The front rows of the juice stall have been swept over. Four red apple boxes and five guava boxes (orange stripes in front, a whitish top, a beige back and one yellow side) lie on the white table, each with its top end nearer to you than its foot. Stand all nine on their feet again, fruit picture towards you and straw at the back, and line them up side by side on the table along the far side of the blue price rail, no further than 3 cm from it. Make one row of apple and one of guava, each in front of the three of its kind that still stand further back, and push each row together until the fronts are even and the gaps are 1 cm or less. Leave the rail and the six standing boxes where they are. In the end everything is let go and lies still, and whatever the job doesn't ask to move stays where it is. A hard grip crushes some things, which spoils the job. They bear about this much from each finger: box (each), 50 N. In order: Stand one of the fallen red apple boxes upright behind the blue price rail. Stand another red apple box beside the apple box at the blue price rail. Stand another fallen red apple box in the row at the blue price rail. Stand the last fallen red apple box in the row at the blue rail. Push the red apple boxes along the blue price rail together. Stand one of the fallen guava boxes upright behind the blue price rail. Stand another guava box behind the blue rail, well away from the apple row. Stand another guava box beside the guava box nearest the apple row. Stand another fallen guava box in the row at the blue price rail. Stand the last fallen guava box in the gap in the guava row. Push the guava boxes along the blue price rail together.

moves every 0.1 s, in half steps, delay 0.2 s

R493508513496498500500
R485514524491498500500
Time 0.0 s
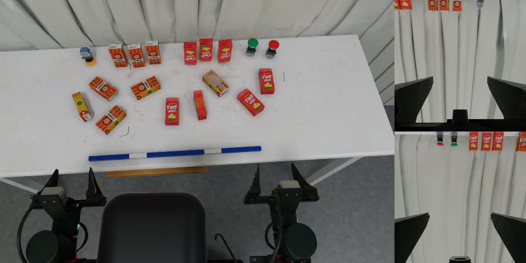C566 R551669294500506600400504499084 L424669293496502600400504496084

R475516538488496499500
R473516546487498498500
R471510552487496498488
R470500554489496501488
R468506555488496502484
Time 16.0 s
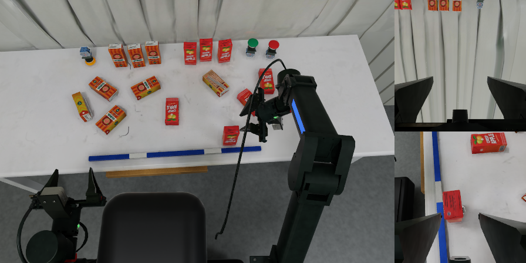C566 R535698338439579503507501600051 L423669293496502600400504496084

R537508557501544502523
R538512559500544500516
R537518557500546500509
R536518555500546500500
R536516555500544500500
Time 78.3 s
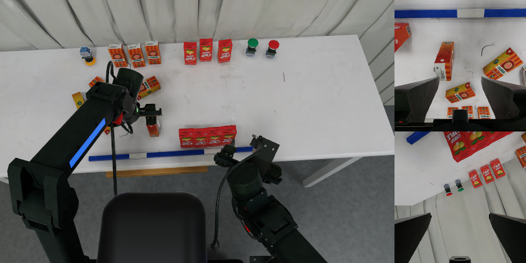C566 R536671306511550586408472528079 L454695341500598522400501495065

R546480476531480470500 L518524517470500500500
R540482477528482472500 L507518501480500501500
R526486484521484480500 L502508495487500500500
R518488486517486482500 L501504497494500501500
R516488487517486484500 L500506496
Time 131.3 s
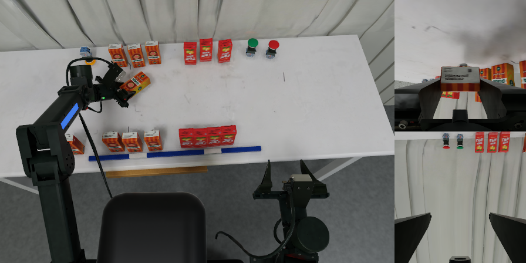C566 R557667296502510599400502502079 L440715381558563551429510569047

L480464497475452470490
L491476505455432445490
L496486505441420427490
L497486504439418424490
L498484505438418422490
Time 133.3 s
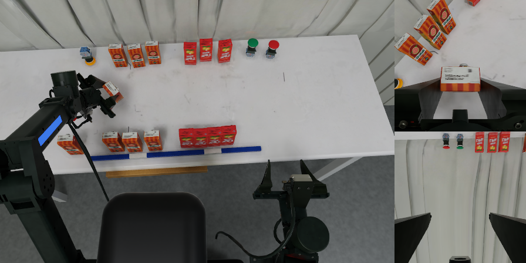C566 R557667296502510599400502502079 L429701370536568564567529432047

L463474470490456494490
L464478467491458491490
L466482466491458491490
L465486464491458491490
L467490459491456491490
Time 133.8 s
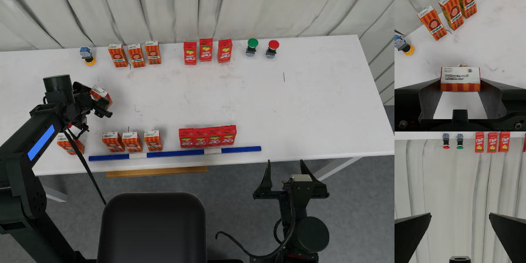C566 R557667296502510599400502502079 L422696362518573566587520454047

L467496454490456490490
L469504451492458489490
L472508447493460488490
L475512445496464488490
L479512448497466490490
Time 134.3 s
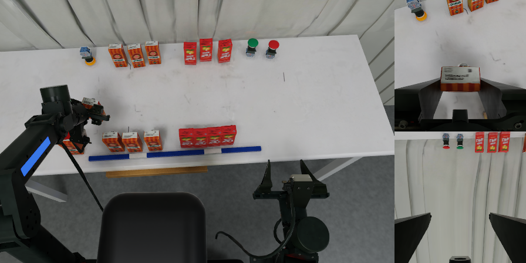C566 R557667296502510599400502502079 L416697351505578562598508482047

L483516450500470491490
L485520451501474493490
L488522452503484496490
L489518458504492500490
L491506475505496502490
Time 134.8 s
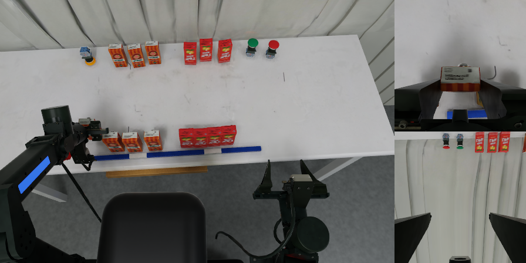C566 R557667296502510599400502502079 L414704337499581558600500503047

L492502481505496502490
L495502482505498502490
L495506478
L496500488
L496500500
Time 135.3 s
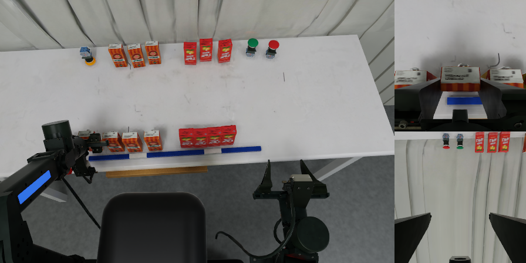C566 R557667296502510599400502502079 L413709329497581558600499506047

L496504505
L496510502
L497512499
L496508502
L496508502
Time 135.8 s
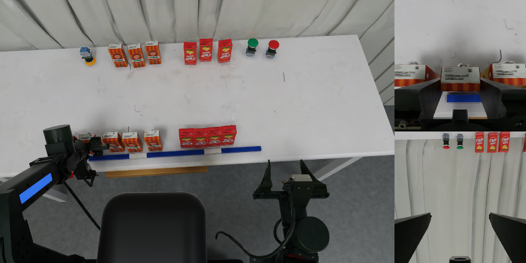C566 R557667296502510599400502502079 L413711328497581559600499506047

L496502502
L496498502
L496496502
L496496502
L496496502
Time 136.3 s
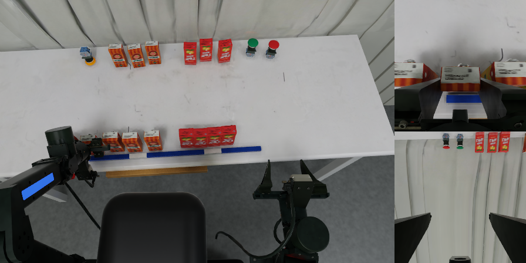C566 R557667296502510599400502502079 L413713328497581559600499506047

L498496501
L497496499
L497496499
L498496501
hold
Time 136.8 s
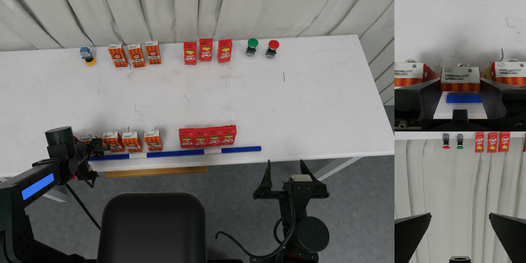C566 R557667296502510599400502502079 L413713328497580559600499506047

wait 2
L498504501
L500510500
L500512500
L499512498
L500506500498500501514
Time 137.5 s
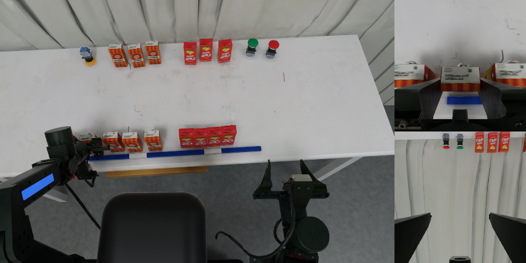C566 R557667296502510599400502502079 L413713329497580560600499506047

L500504500498500501508
L499504498498500501505
L501506497
L501506497
L501504497
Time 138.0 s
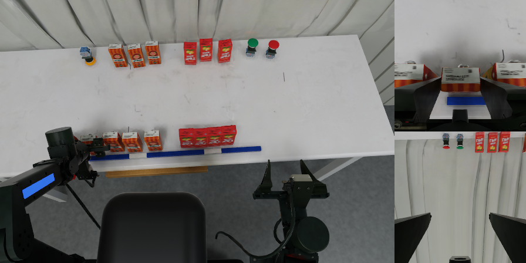C566 R557667296502510599400502502079 L413714329497580560600500506056

L500492496500500500507
L500482496499500498507
L501460493500500500505
L501448493
L500438491
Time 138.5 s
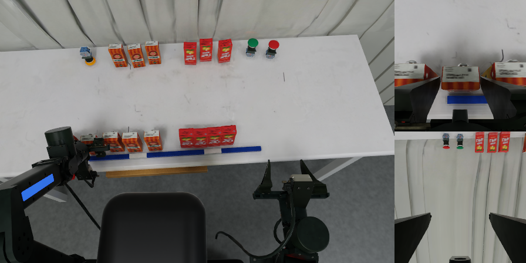C566 R557667296502510599400502502079 L413712328497580560600500506062

L502436487
L491454475495514498500
L480476463492528498500
L468500453492540498500
L466508453493546499500
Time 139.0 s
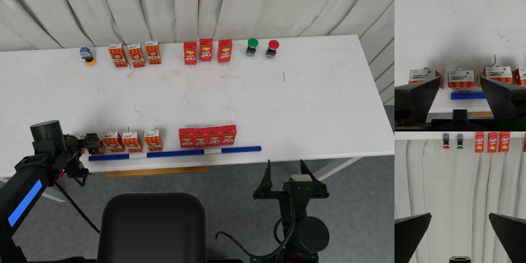C566 R557667296502510599400502502079 L411699326499580560600500502062

L465514460496548500475
L463520465496548502475
L463524472496550502462
L464524479496550502474
L464526483498548501485
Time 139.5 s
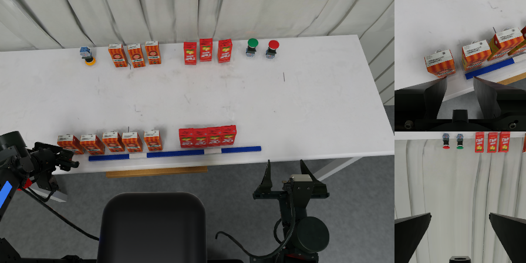C566 R557667296502510599400502502079 L400702317518583553595499470034

L466528487498548501500
L468530492499548503500
L470530495499548503500
L472530499498548501500
L471530502498546501500
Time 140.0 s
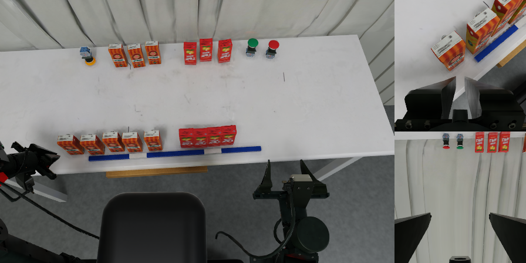C566 R557667296502510599400502502079 L390709315533584542579500438013

L478532505498546501500
L481532508496546502500
L483534511496546502500
L486534512496546500500
L497536515496546500500
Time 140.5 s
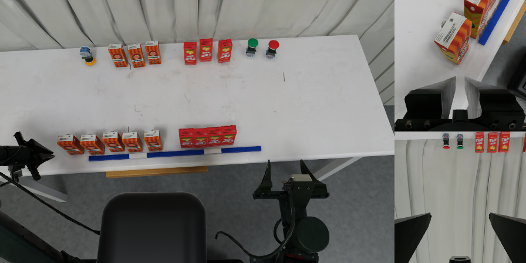C566 R557667296502510599400502502079 L382716319544585528552502415013

L504532516496544500500
L507520510496530500500
L512516505495522498500
L512516505495518498500
L513518507496518497500
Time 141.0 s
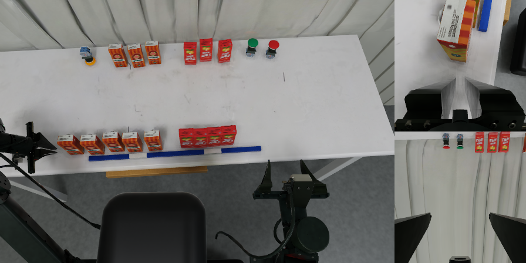C566 R557667296502510599400502502079 L380723325549586514524502403013

L514514504496516497500
L511510503497514499500
L510510502496510500500
L512510501496510500500
L512510501496510497500
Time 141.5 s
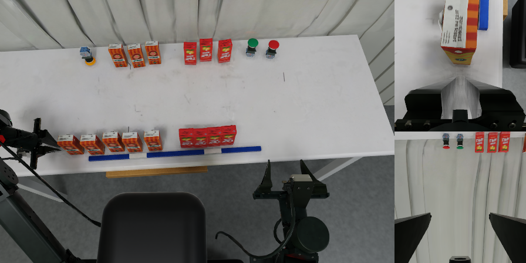C566 R557667296502510599400502502079 L382726328550587508512502401013

L512508501496508497500
L507506496496504497500
L506502494
L503502494
L503502494
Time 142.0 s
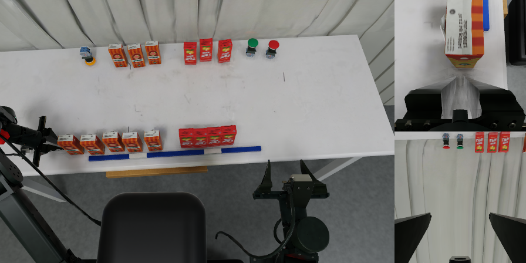C566 R557667296502510599400502502079 L384727329550587505507502400013

L503502494
L502502492
L502502495
hold
hold
hold
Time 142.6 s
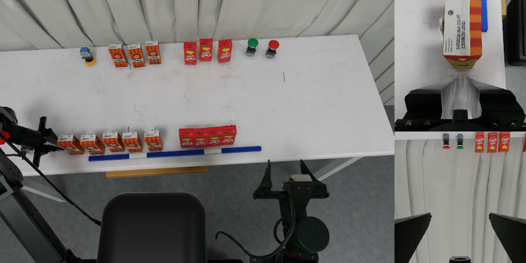C566 R557667296502510599400502502079 L384727328550586504507500400013

hold
L509502500
L518502500
L529500503
L530494509
L530494509
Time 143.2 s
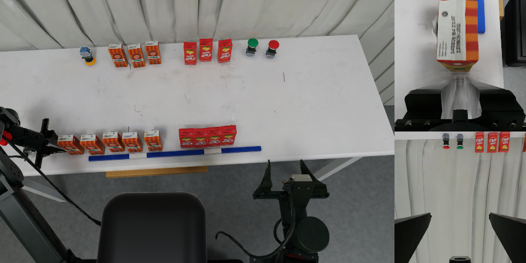C566 R557667296502510599400502502079 L386729327551586502506499400013

L533496507
L535494506
L536494508
L536494508
L536494508
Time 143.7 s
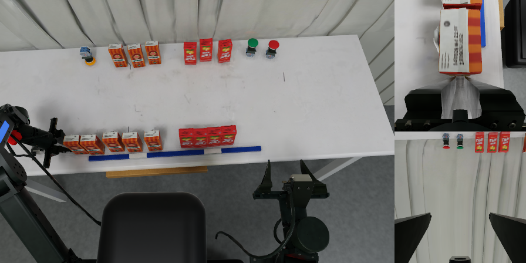C566 R557667296502510599400502502079 L393729328550587502505499400013

L539494509
L540492508
L540492508
L540492508
L543492509
